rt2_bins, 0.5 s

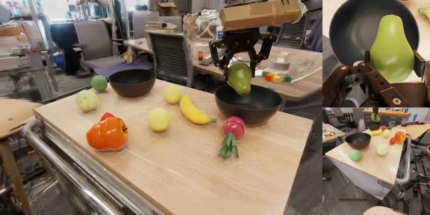R 705 -231 122, 14 -6 -99, -58 81 -13, 61. Camera 207 -385 292, 68 57 -47, 63 -78 -3

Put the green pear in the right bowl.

0 139 125 99 129 125 116 194
